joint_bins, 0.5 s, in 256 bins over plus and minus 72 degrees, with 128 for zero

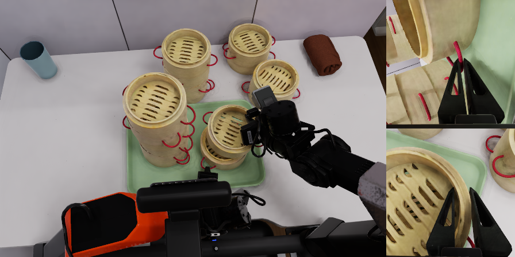R joints 33 83 -45 1 -10 7, 299 -177 128, 76 26 -60, 33 -94 0, 15. L joints -80 126 -72 8 58 34, 198 -51 34, 86 -13 -50, -48 12 -87, 4. Camera -31 -15 832, 41 -1 -91, -7 -100 -2

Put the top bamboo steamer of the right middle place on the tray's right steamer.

133 128 132 125 124 131 0 128 128 128 128 128 128 0
